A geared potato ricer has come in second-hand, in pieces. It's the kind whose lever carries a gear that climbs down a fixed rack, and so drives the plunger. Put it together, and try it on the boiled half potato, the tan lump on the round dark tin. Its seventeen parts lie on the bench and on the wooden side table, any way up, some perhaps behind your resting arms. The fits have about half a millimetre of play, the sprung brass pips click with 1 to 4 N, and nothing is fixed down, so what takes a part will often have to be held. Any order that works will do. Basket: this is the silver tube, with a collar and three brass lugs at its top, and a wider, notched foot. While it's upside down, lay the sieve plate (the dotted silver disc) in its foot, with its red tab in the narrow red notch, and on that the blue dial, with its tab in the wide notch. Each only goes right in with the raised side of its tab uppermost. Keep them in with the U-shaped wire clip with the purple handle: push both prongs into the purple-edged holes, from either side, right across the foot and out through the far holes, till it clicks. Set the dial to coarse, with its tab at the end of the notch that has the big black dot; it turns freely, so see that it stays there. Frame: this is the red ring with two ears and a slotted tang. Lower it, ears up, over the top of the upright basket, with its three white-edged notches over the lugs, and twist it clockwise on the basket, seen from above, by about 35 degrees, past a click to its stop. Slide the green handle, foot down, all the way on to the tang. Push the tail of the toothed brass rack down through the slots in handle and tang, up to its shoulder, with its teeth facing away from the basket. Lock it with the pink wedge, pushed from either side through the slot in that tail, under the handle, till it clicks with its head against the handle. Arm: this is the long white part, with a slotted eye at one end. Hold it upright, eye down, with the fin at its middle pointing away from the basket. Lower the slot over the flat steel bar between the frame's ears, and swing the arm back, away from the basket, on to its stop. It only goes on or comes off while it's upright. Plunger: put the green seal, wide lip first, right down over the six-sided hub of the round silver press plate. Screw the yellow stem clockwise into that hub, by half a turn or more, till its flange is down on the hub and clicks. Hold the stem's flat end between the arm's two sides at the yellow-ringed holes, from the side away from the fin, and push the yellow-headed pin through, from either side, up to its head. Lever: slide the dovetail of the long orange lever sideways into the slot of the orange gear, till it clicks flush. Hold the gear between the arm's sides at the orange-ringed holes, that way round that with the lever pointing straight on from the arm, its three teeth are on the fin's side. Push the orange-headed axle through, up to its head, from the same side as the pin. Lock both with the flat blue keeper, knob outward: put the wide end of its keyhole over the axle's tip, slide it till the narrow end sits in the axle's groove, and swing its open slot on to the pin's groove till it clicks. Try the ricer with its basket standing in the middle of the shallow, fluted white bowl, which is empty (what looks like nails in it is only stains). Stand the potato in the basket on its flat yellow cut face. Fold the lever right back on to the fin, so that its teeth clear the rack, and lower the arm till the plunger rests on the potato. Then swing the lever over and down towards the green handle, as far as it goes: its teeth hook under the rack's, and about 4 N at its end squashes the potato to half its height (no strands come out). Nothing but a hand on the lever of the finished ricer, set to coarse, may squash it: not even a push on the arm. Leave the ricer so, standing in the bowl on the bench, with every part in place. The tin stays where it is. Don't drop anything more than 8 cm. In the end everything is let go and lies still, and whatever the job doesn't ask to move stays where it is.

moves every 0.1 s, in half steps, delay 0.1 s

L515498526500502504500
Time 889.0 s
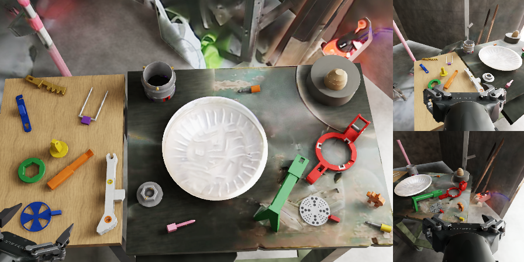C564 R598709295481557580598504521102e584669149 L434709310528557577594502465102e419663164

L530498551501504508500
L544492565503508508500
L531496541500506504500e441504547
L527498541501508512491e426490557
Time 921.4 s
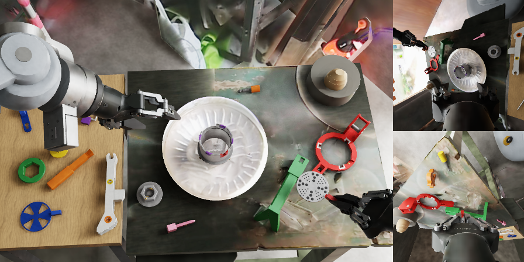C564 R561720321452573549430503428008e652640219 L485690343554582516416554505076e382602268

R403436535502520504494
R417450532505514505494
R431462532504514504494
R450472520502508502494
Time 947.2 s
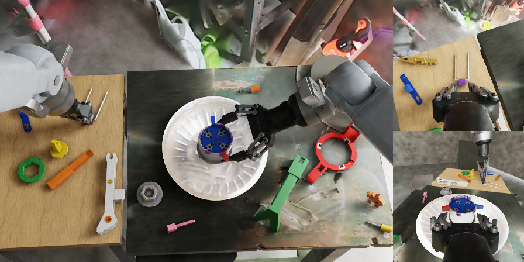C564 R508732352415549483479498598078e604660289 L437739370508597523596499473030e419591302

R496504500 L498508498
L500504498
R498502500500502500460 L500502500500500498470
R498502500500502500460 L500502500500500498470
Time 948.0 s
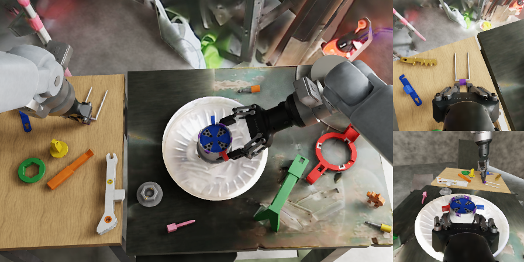C564 R507732352415549483479498598066e604659290 L437739371508597522596498473017e420591302

L498502498
L500504496
L500504496
L500502496
L500502498
hold
hold
L500502496
L500502496
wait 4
L500484500
L500466500
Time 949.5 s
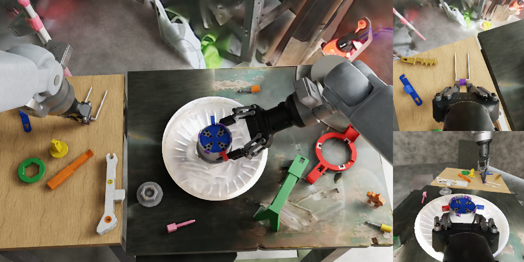C564 R507732352415549483479498598066e604659290 L437739370508597521596498473017e419589301

L510444497502508500490
L518434484502516500490
L537444468502522500490
L548458458500528500490
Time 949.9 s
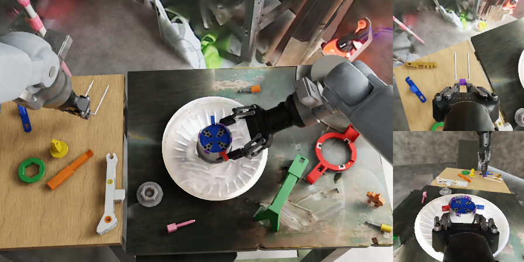C564 R507732352415549483479498598066e604659290 L440727368509597522593499464017e419582298

L538476463500522500490
L538478465502520500490e517468490
L545478456502524500490e519464488
L548480458500524500490
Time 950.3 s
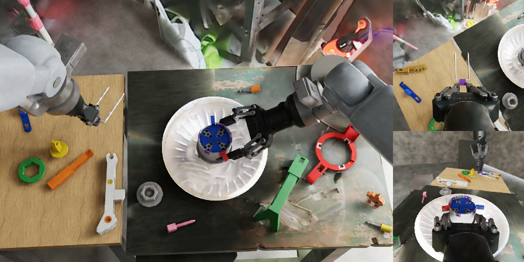C564 R507732352415549483479498598066e604659290 L449722360513597521586500448017e421575294

L546486458500524500490
L551488456502526500490
L549490458502522498490
L551494456502524498490
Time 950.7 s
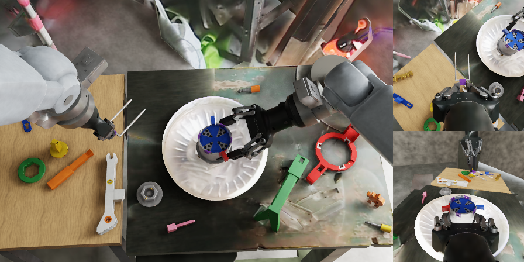C564 R507732352415549483479498598066e604659290 L458720351516597519576500435017e423571292

L555498453502526500490
L549500458502522500490
L548506458502524498490e498502500
L548510458504528498490e496506502
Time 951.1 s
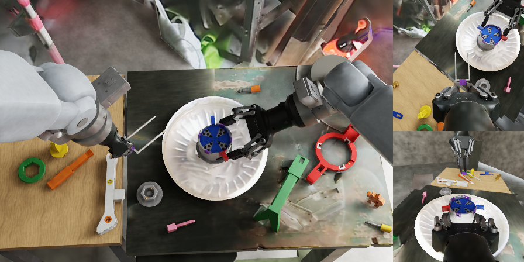C564 R507732352415549483479498598066e604659290 L467720343519597518563502422017e425569292

L542510465502522498490
L537512472502518500490
L534512482502516500490
L532512482502516498490
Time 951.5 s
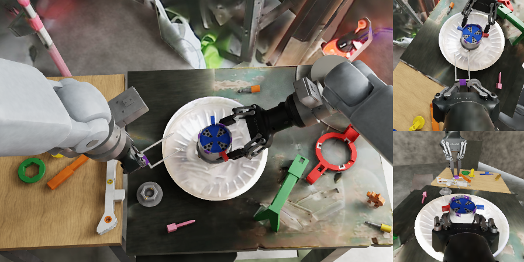C564 R507732352415549483479498598066e604659290 L474723337521596516551503414017e426570293

L527508489502512498490
L517504492500506500490
L514500502
L513500507e496508504
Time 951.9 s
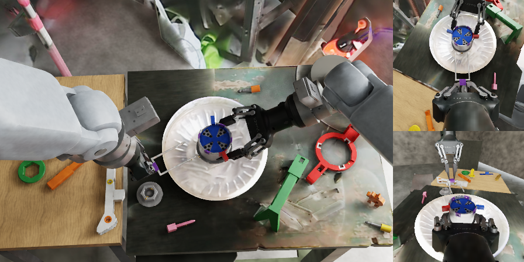C564 R507732352415549483479498598066e604659290 L478724335523596515547503412017e428571295

L513500509e495508505
L513500509
L511498511
L511498511
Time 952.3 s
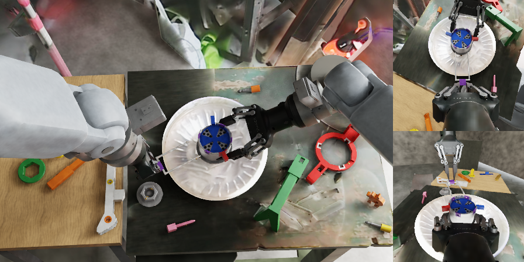C564 R507732352415549483479498598066e604659290 L480724337523596515547503412017e428572296

L511498509
L509500505
L504500504
hold
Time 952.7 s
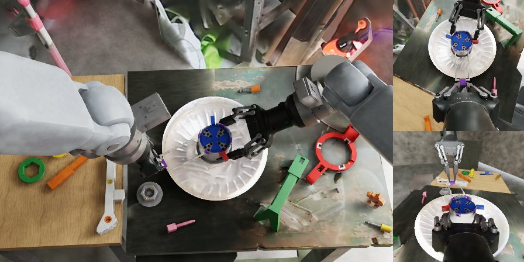C564 R507732352415549483479498598066e604659290 L482724337523596515547503412017e430572296

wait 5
L500502502500504500490
L501502506500508500490
L503502506
L505500505
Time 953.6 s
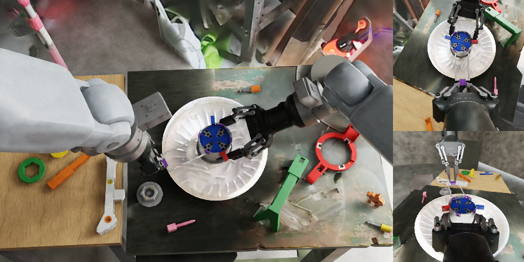C564 R507732352415549483479498598066e604659290 L482724338523596515544503410017e430572297

L508500503
L511500505
L509500505
L506500503
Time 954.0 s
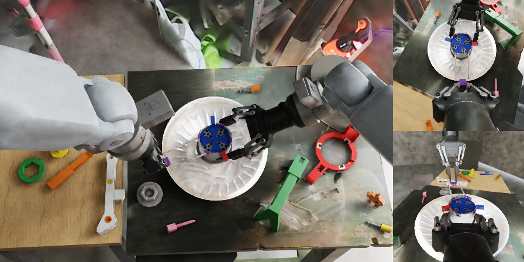C564 R507732352415549483479498598066e604659290 L484724339523596515544503410017e431573298

L513500507
L519500510
L524498513
L528498513
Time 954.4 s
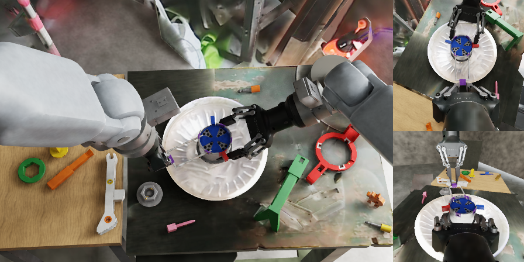C564 R507732352415549483479498598066e604659290 L486724341523596515544503410017e433573299

L526498513
L519498510e499510506
L515498506e496508504
L510500503
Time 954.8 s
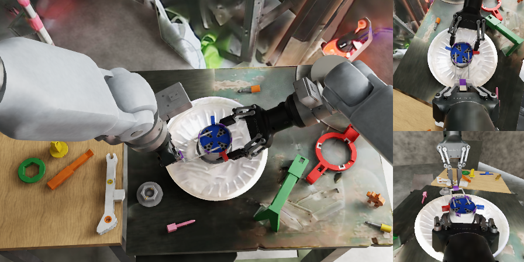C564 R507732352415549483479498598066e604659290 L490724343523596515544503410017e435574300

L508500503
L511500505
L513498505
L511498505
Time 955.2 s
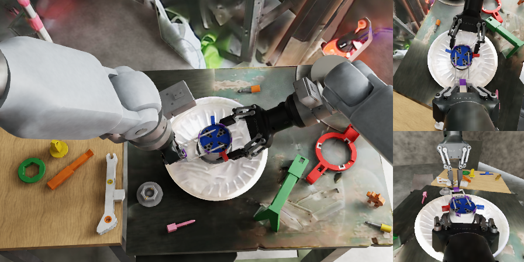C564 R507732352415549483479498598066e604659290 L492724343523596515544503410017e435575301

L509500505
L506500503
hold
hold
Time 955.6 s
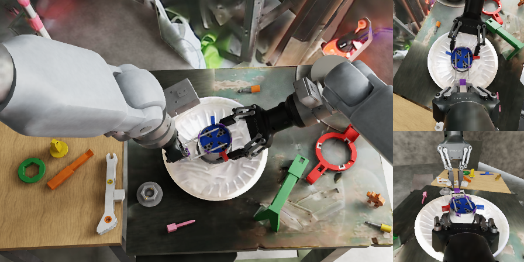C564 R507732352415549483479498598066e604659290 L493724344523596515544504410017e436575301

hold
L502500500
L504500502500498500490
L506500503
L506500503502498500490
L506500503
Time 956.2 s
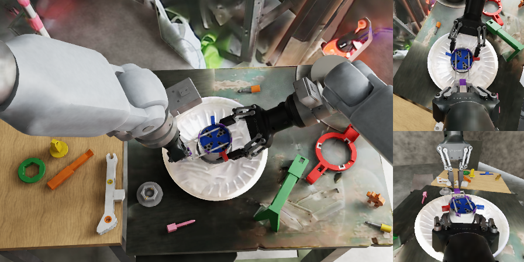C564 R507732352415549483479498598066e604659290 L494724345523596515545504411017e437576301

L506500503
L507500505
L507500505
L507498505
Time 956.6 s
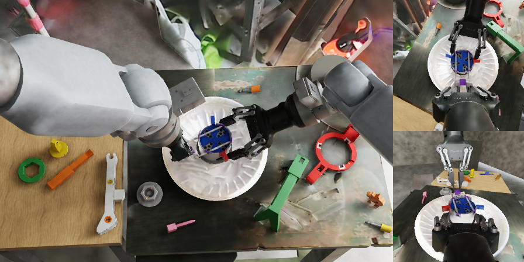C564 R507732352415549483479498598066e604659290 L496724345523596516545504411017e438576302

L507498505
L509500505
L509500505
L509498505e496508504
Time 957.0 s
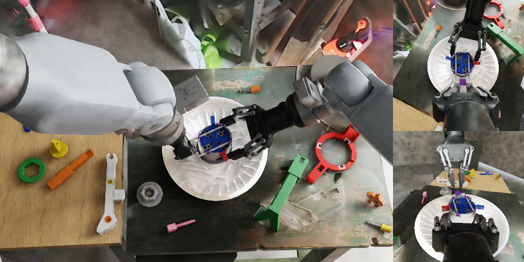C564 R507732352415549483479498598066e604659290 L497724346523596516545504411017e438576302

L513498507e496508504
L515500508
L511500507
L507498505
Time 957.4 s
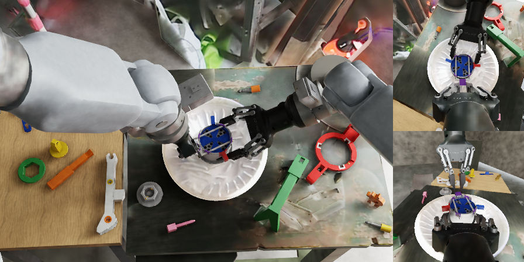C564 R507732352415549483479498598066e604659290 L499724347523596516545504411017e439577303

L502500504
L502500502
hold
L502500502
L502498502
L502498502
L502500502
hold
hold
L502498502
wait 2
R500500500500500500514 L502500502500500500514
R500500500500500500511 L502500502500500500511
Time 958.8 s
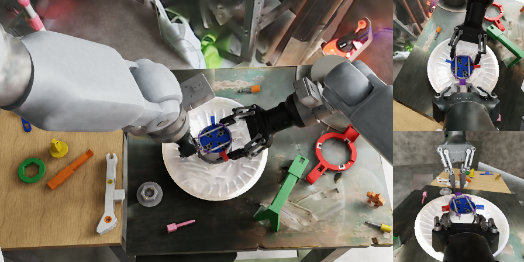C564 R507732352415549483479498598066e604659290 L499724347523596516545504411018e439577303

R500500500500500500509 L502498502500500500509
R499490506
R499490508
R499492506
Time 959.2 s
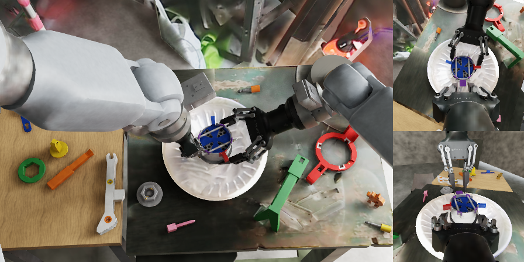C564 R508733351415550483479498598075e604659289 L499724347523596516545504411027e439577303

R498494504
R517484506 L494480497
R533474510 L489462495
R556468516505498495495 L489456493504508500500
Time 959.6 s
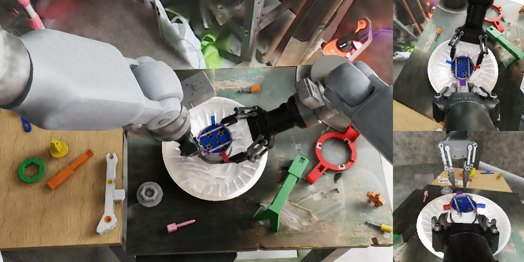C564 R511731352415550482479499598075e606658289 L499720347523596516545504411027e438575301

R564468517509494491495 L489464489506516499500
R560472513509494491500 L491472489506516499500
R560482511511492487493 L493486493506518499506
R567488508512488482494 L498496496508522499506
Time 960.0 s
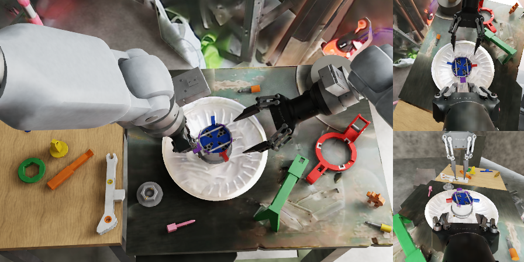C564 R523727354420557482475495597070e611652289 L497714346525595518533508406028e435570297

R568484512514486482495 L498500496508522499500
R570486514514486482490 L498500496508522499500
R570488512512486481490 L498500496508522499500
R574488514512488481493 L498500496510522497500e481504496
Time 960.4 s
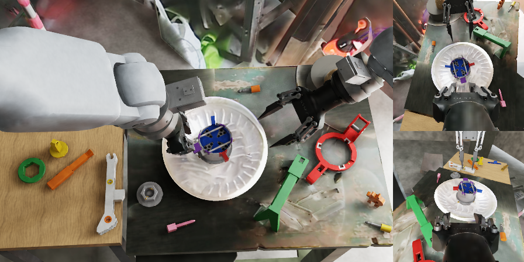C564 R537725356430569480464491593058e614646290 L497714346529594519517515403033e434570296

R574488516512486482490 L498500496510524499500e479506496
R576490513512486482491 L497502494508522499500
R574492514512486481493e507458507 L501502494508522499500
R547494509507492487500e505464505 L497502494506514499500
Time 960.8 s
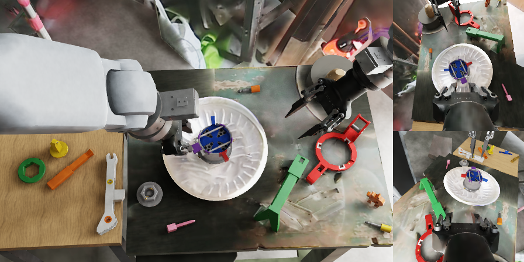C564 R552724358442579480454489588049e616639291 L497714346533592521501522402033e432570296

R549496508507490487500 L498500496506514499506
R563498509508486485500 L498500498510518499506
R574494514510484481500 L498500498510522499500
R546494511507492489500 L499502494506514499500
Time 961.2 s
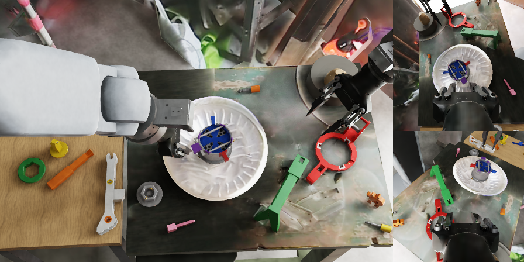C564 R564723360453586479445490583048e616634292 L497714346536591522488528405038e432570295

R547498509505492489500 L498500496506512499500
R563502509506486483500e493472509 L498500496510520501500
R572498514508484481500e491466511 L498500498512522501500
R572498516508482479500 L500500496512522501505e484506498
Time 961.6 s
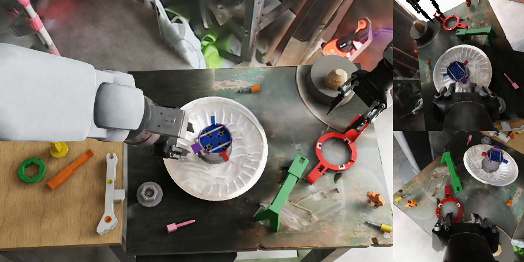C564 R575723361464591479437492577048e616630292 L497714346538589524477534409038e431569295

R576502513508482479500 L498502496512524501505e482506498
R564500511506484481500 L500502496510520499500
R533498508503492492500 L499504494512524499500
R507498505 L497502494518530500500
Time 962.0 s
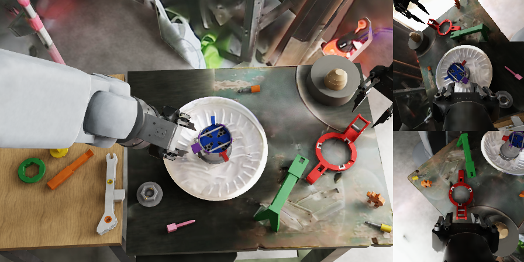C564 R587724363477595480429498570048e615627294 L497714346543587525461543418043e429570295

Re495480505 L495504493518532502500
Re495478505 L497504492518530502500
R506498501 L498502496520530502506e486506500
L499502492520532502506e484508500
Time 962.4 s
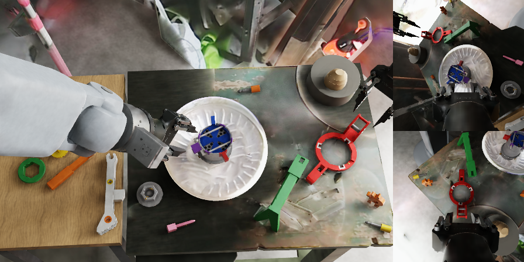C564 R587724363477595480429498570048e614625294 L497714346547583528443553437044e429570295

L497504492520530502505
L497504492520530502500
Re496484502 L495506493520528502506
Re494482503 L495506495522528501506
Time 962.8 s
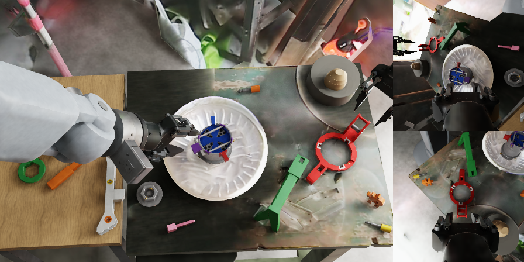C564 R587724363476595480429497570048e613624294 L497714346553579530431561461050e428571295

R506500499 L495506495523528503500
L495506495523528503500
L497506494523528503506e488512503
L495506495523528503506e484514504
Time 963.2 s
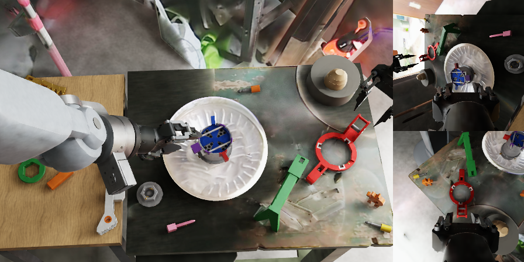C564 R587724363477595480429497570048e613622295 L497714345558575532424563489056e428572296

L496504496525526503500
L496504498525526505500
L495506495525526505506
Re496486502 L497506494527526503506e487518506
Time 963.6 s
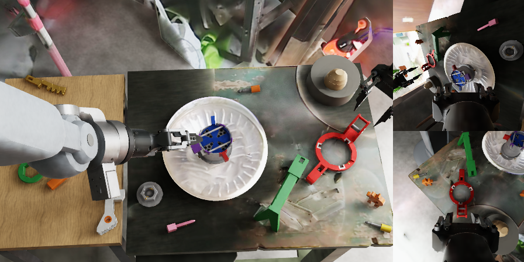C564 R587724363477595480429497570048e613622295 L497714345562571534422561516061e427575297

Re494486503 L493508495527524505510e483522506
L496506498527524505507
L496506498527524505500
L494508499527524505500
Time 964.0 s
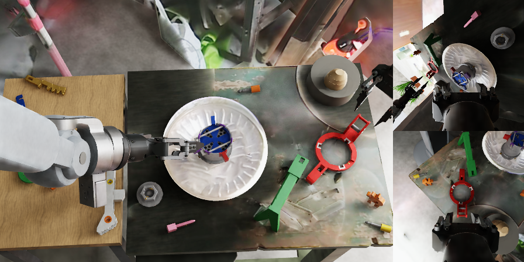C564 R588724363477595480429497570048e612621295 L496715345567566536426552542070e425578298

L494508497527524505506e478526505
L496508498529524507505e466528500
L496508502529520505509
L498506500529522505507
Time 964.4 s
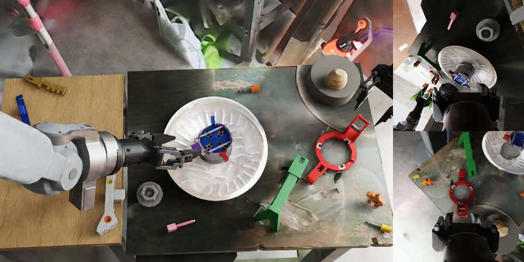C564 R587724363477595480429497570048e612621295 L496716345571560537434538564076e423583300

L494512497529522507505e485528506
L492512499531520506500e476532503
L494510503531518504500
Re496490502 L496512500529520507500
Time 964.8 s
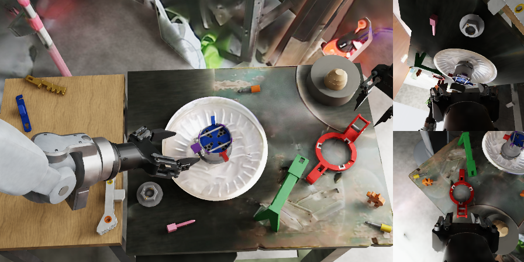C564 R587724363477595480429497570048e612620296 L496718344574555538444518581081e419589300

Re496488502 L492516503531518504500e425556476
L492518503533518504500e425562475
L503526510519508504500
L520522516
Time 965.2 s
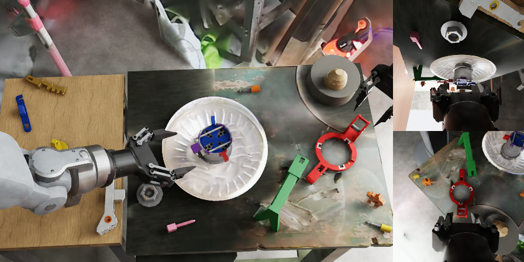C564 R587724363477595480429497570048e611619296 L495721345577550540454500589081e408598298

L523518511e479538496
L515518508e464542486
L509514509
L511510507502502500500
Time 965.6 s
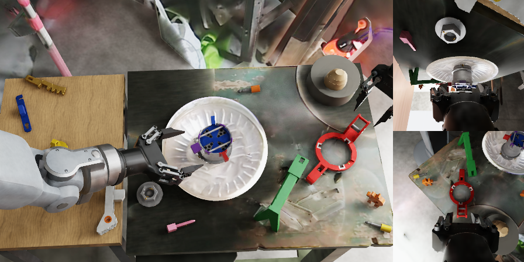C564 R587724363477595480429497570048e611619296 L499724347577550540454500589081e405605297

L509510505e476530487
L509508505e465534478
L505508505
L508508503
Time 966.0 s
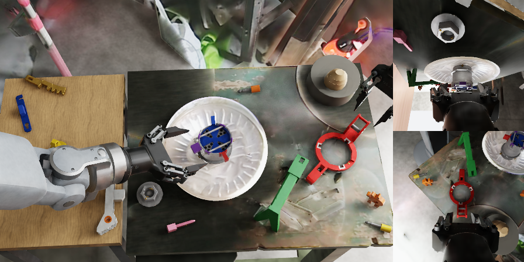C564 R587724363477595480429497570048e611619296 L501726348577550540455499589081e402610295

L504508502e478526486
L502506500e476524483
L496502500
hold
